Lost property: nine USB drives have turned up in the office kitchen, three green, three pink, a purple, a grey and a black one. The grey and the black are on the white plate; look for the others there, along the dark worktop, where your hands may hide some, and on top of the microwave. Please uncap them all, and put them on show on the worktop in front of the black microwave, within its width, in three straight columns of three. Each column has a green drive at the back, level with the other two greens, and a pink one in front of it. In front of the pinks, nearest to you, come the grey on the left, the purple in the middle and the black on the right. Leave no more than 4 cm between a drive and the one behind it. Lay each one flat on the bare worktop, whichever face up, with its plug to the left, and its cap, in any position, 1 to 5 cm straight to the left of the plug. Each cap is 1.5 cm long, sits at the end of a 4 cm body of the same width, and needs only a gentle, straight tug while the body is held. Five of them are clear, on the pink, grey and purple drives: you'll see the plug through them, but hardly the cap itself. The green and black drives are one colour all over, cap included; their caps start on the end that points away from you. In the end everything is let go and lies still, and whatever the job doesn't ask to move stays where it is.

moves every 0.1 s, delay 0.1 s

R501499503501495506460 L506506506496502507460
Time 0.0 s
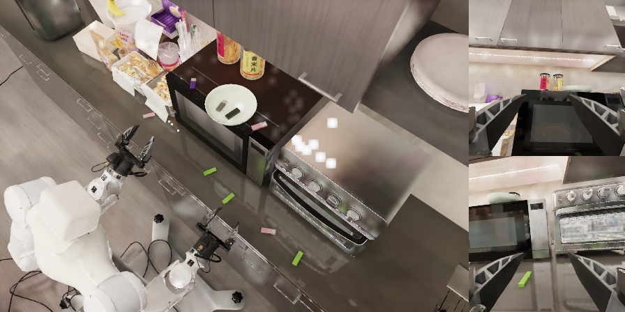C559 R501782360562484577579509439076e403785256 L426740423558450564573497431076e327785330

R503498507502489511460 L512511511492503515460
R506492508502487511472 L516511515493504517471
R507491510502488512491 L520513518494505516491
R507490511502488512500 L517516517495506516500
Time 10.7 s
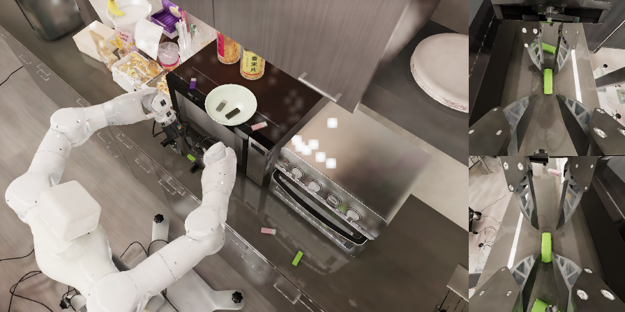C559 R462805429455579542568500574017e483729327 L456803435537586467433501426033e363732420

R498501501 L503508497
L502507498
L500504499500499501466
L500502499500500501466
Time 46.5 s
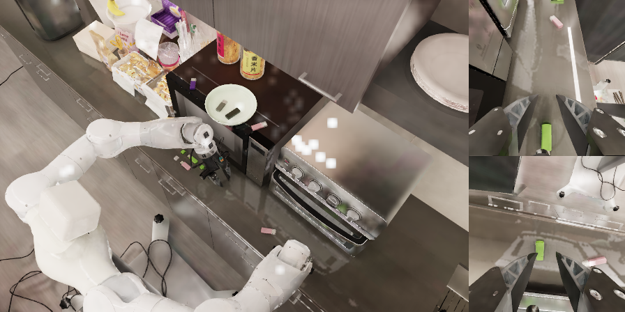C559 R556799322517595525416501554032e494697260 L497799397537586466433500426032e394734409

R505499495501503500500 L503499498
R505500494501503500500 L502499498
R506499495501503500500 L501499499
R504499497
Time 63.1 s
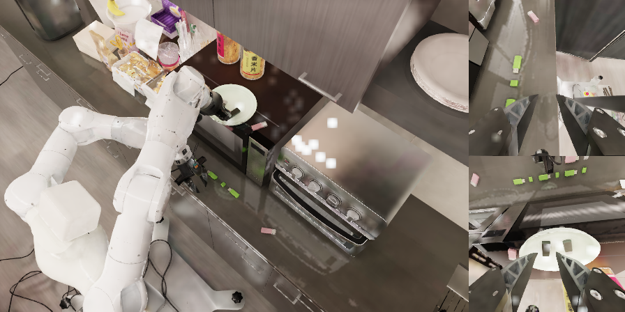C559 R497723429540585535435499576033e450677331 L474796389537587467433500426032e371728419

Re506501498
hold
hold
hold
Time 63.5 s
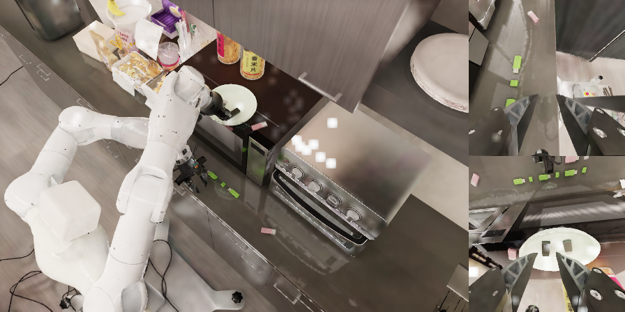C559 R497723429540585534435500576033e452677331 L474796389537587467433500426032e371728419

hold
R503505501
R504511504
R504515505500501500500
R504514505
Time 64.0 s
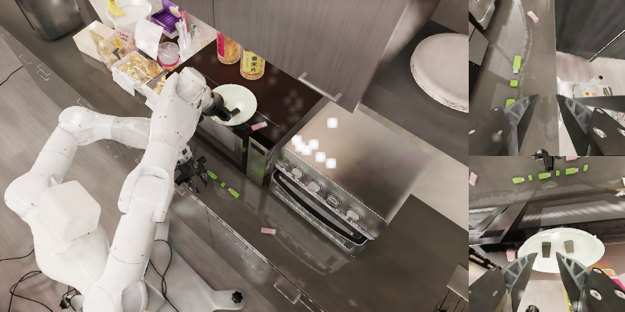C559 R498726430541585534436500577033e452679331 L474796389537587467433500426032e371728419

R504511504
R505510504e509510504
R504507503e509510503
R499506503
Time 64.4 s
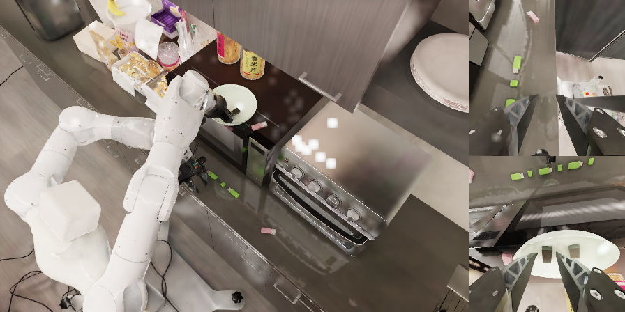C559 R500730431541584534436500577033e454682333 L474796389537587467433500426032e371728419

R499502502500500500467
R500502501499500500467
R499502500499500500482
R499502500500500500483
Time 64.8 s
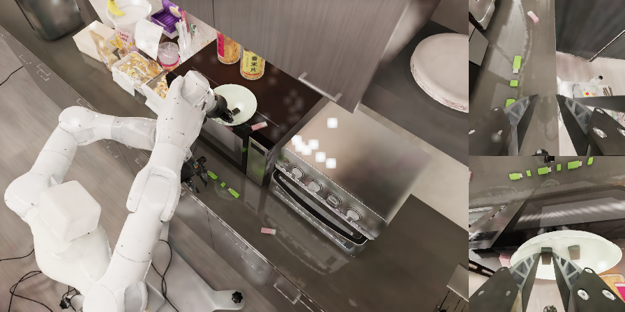C559 R501730432542584534437500577018e455683333 L474796389537587467433500426032e371728419

R499502500500500500483
R498502500500499500483
R498495499
R497488498
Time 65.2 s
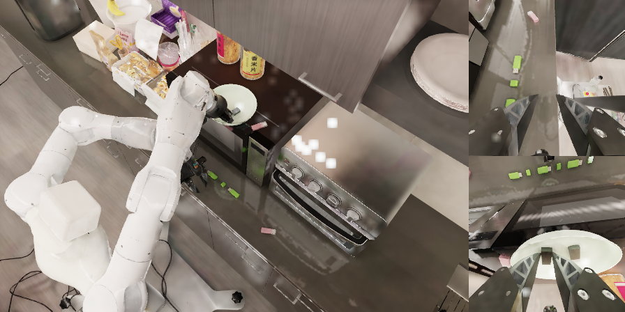C559 R500730432541584534436500577018e455682333 L474796389537587467433500426032e371728419

R494477496
R491471495e500496497
R493481497e501499499
R496494501
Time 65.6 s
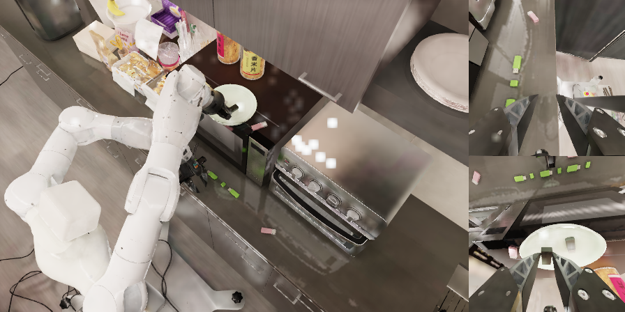C559 R498722430542584534437500577018e455681332 L474796389537587467433500426032e371728419

hold
hold
hold
hold
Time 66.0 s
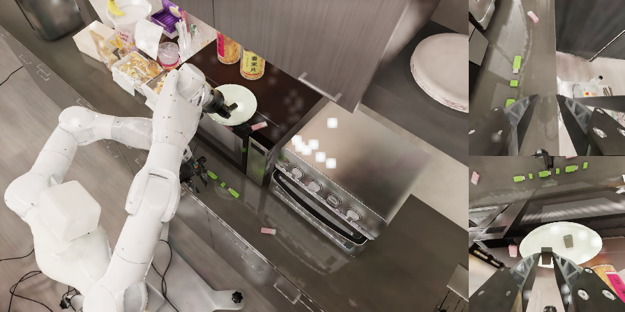C559 R498722430542584534436500577018e456679329 L474796389537587467433500426032e371728419

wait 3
R495495492499495501490
R490490484499489500490
R488483476501487499490
R485484473500486500490
R485489470499486500490e518479457
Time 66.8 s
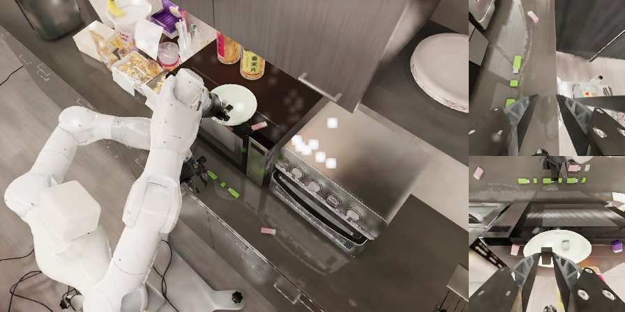C559 R494717422534585541424500565018e459670318 L474796389537587467433500426032e371728419

R486494469500486500490e522486456
R485503470500486501490
R488510470500486500490
R493519472500486500490 Le501493500
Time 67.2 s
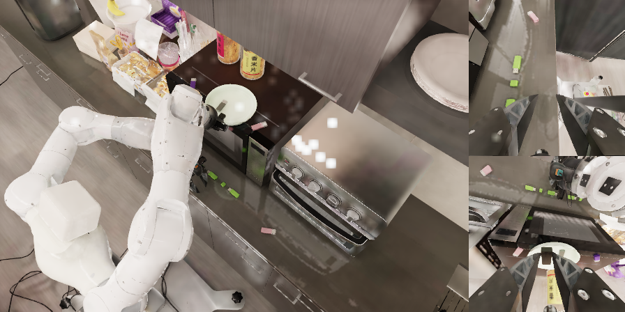C559 R489717410526584547412500548018e468666301 L474796389537587467433500426032e371728419

R496524475500486500490 Le501492500
R497527478499486500490
R497530480499486501490
R498531482500487501490
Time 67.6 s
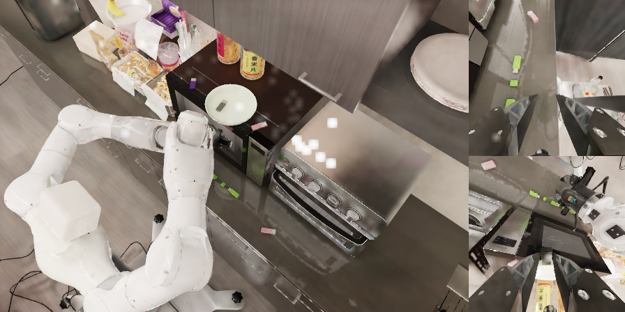C559 R489727400517584551404501530018e478671288 L474796389537587467433500426032e372726419

R499531482499487501490
R498532483499486501490 L501500499
R499532484500486501490 L502501498
R499533485500486501490 L503502498
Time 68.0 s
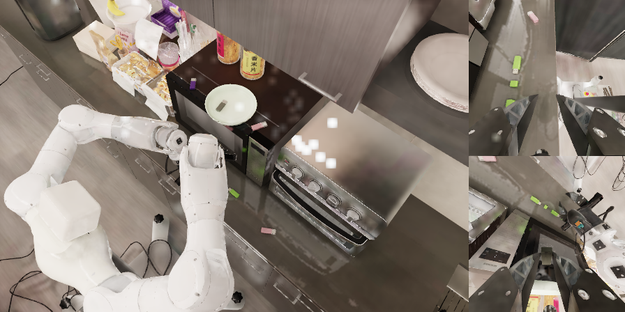C559 R489740394507584553401501510018e488680280 L474796389537587467432500426032e372726419

R500532487500487501490e511516487 L503502498
R500533487499487501490e506511490 L503502497
R503533486499487500490 L503502497e504495499
R503534487499487501490 L503502497e504495499
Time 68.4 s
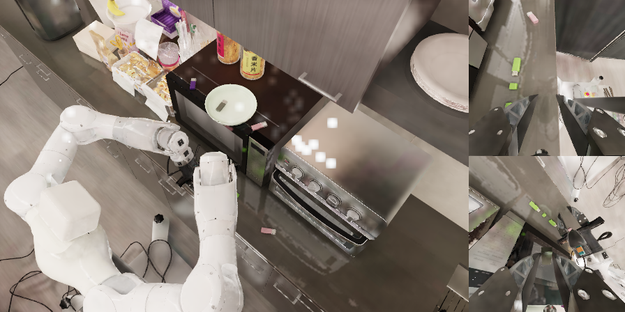C559 R490752389496584554401501490018e492688275 L476796387537587466433500426032e374726419

R502535487499487501490 L503502497
R502534487499487501490e503506496 L504502496
R503534486499487501490e502505498 L504503496
R505534486499488500490 L505503497
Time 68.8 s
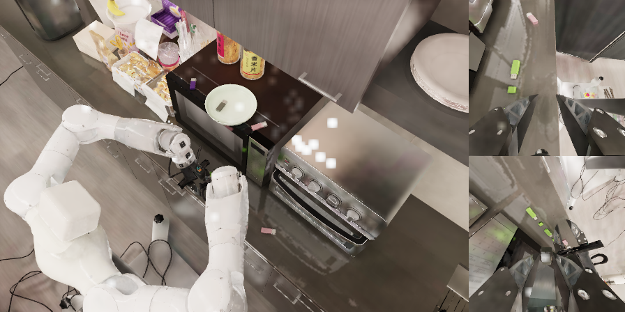C559 R490766384484585551405501470018e495693274 L477797386537587467432501426032e376725418

R504534487499488500490 L505502496
R503534486499487500490 L505501496
R504533486499487500490 L505501496
R504534486499488501490 L505502496
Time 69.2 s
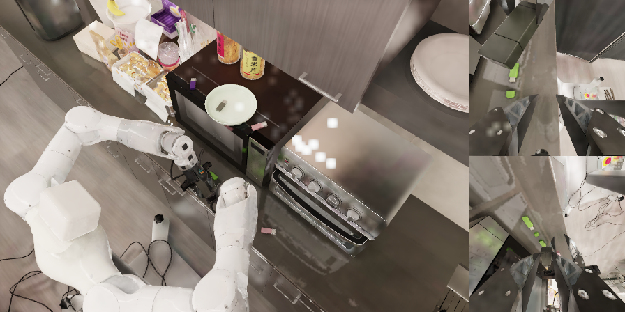C559 R492779379475585547413501452018e496696275 L479798384537587467432500426032e378726417

R504534487499488501490 L504502496
R503535487499487500490 L504502496e505495499
R503533488499488500490 L505501496e505495499
R502522492499493500490 L503501499
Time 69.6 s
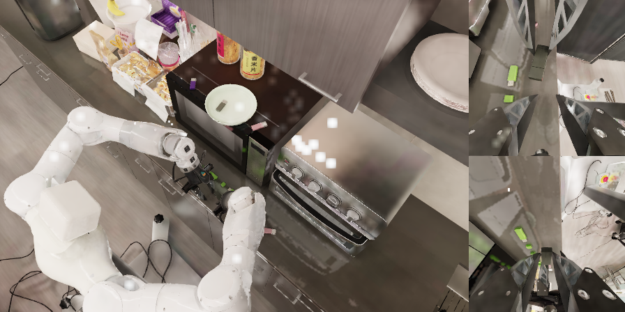C559 R492792375466585542423501436018e498701278 L481798382537587467432500426032e380726417

R501517494499494500490 L502502499
R499517496500492500490 L501502499
R500519494499493500490e503512506 L501502498
R500515495499495500490e503511504 L501502498
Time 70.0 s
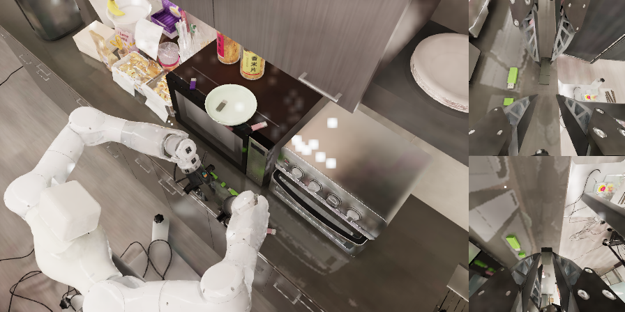C559 R493799373463585537430501429018e499704281 L482799382537587467432501426032e381725416

R500507499 L501501499
R499506500 L501501499
R497506501 L501501499
R497507501500498500490 L501501498e502494499
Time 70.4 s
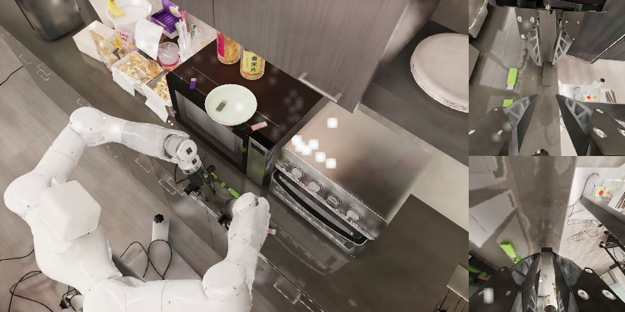C559 R492802373462585537431500428018e499706283 L482799381537587467432500426032e382725416

R497507502 L502501499e502493499
R498507501 L501501500
R498506501 L501501500
R499503501
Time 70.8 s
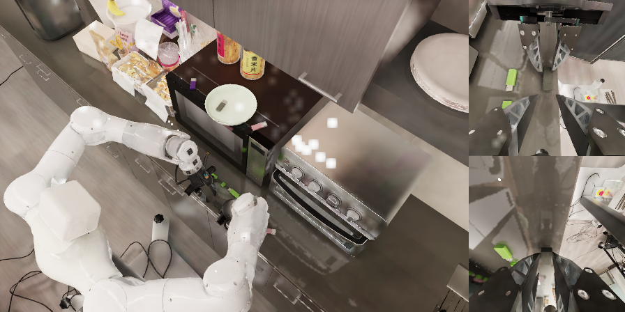C559 R491805373461585536432500427018e500707284 L483799381537587467433500426032e383724416

hold
hold
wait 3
L504508495
L509516489
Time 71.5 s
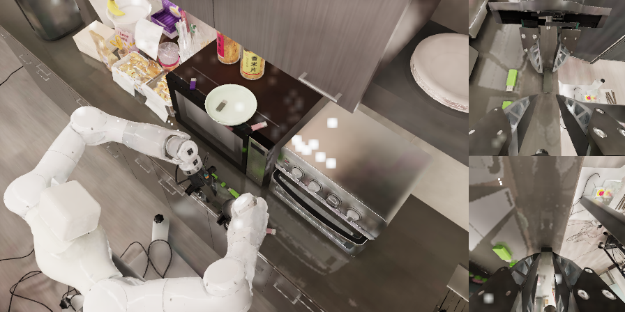C559 R491805374461585536432500427018e500708284 L484800381537587467433501426032e384725415

L507516489
L505511495
L504507499
L502506498
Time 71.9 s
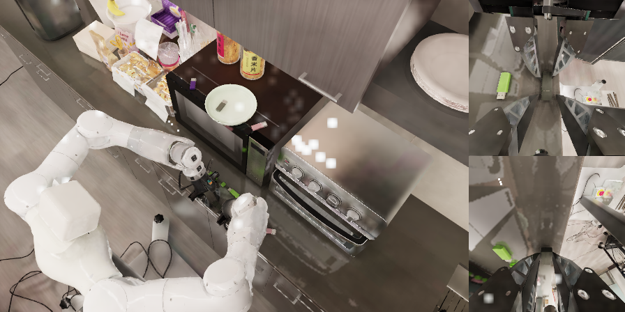C559 R491805374461585536432500427018e500708284 L486805377537587467433500426032e387727414

L501503499500500499467
L500502500500500499467
L499501500500500500482
L499501500500500500482
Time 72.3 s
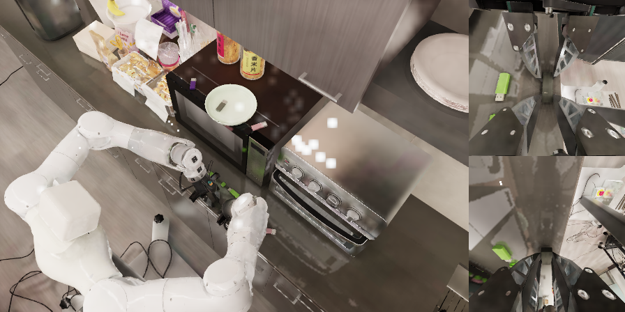C559 R491805374461585536432500427018e500708284 L487806377538587467433501426018e386728414

L499501500500500500482
L494501504
L490501508
L491501507
R501501500 L493501506
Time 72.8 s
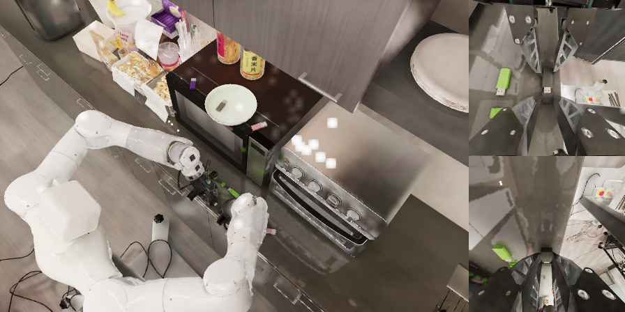C559 R491805374461585536432501426018e500708284 L484806380537587467433500426018e384728415

R500501500 L493500505
R499502499 L493501506
R499502499 L494501505
R498503499 L495501506
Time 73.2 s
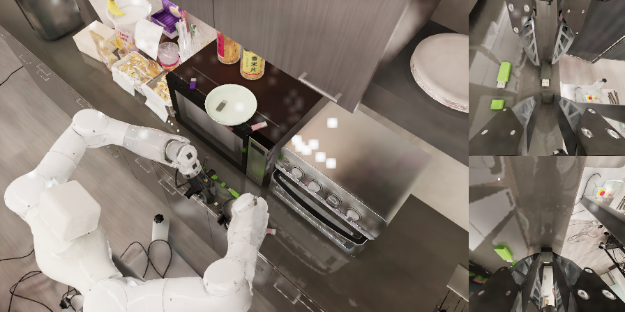C559 R492805374462585537432501427018e500708285 L482807381537586467433500426018e382728416

R499503499 L495500506
R499502499 L496500504
L498500502
hold
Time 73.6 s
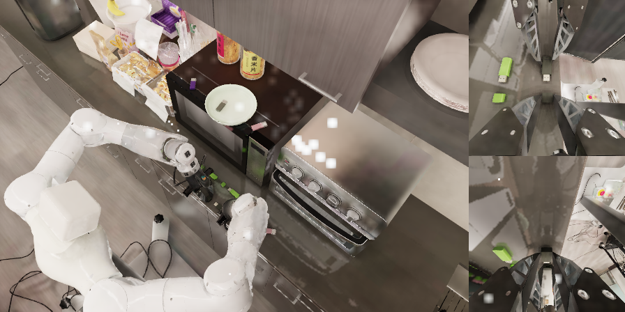C559 R491806374462585537432501427018e500708285 L480807383537586467433500426018e380727417

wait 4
R499501500500500500516 L499500500500500500515
R499501500500500500516 L499500500500500500515
R500500499500500500512 L500500500500500500512
hold
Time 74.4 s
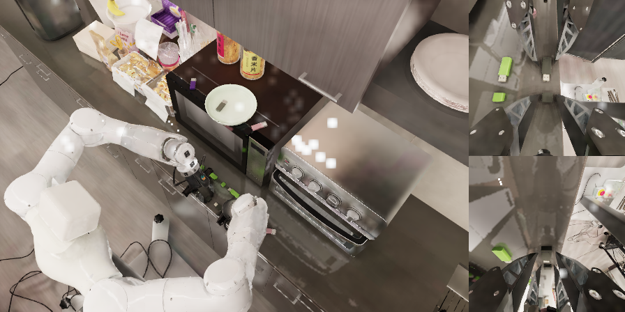C559 R491806374462585536432501427032e500708284 L480807383537586467433501426032e380727417

hold
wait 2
R504490498500502500500 L496491505
R507481495500504500500 L491482509
R508471498500511501500 L492483512
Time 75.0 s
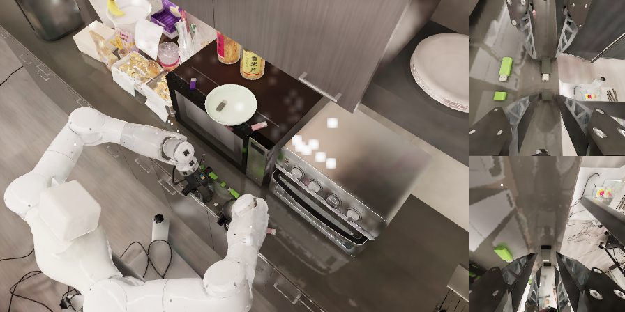C559 R493802373463585538430501429032e499706282 L478803385537587467433501426032e379726417

R506466502499518501500 L494489510
R502477504500511500500 L497495505
R499475506501508500495 L498497504
R502470507500514501495 L498498504
